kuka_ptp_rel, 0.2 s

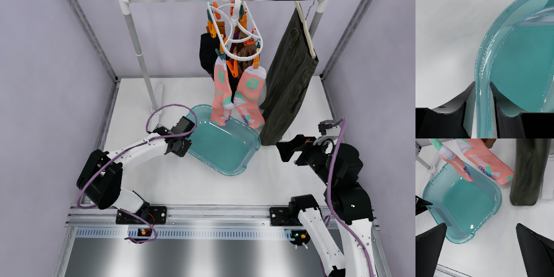R joints 9 22 50 -45 -10 19, 174 -236 291, 90 33 -28, 21 -90 -37, 86. L joints -37 84 52 -40 -22 -94, 269 141 76, 46 11 -88, 78 -52 35, 17. Camera -184 7 962, 49 3 -87, 1 -100 -3

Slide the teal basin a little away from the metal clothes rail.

L: PTP_REL {A1 -0.27, A2 -3.17, A3 -2.52, A4 -0.38, A5 0.12, A6 0.66}
L: GRIP(0.0)
